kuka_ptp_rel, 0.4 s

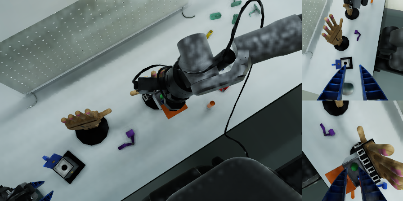R joints -79 -70 77 -123 100 -63 105, 327 -124 193, 12 22 -97, 86 -50 -1, 24. L joints 38 88 47 -125 -57 -71 -31, 261 275 321, 15 -56 -82, -97 -26 0, 29. Camera 189 9 1055, 17 -10 -98, -53 -85 0

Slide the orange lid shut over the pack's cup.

R: PTP_REL {A1 13.81, A2 -13.66, A3 -5.45, A4 1.38, A5 -22.48, A6 19.80, A7 -40.37}
R: GRIP(21.7)
L: GRIP(30.4)
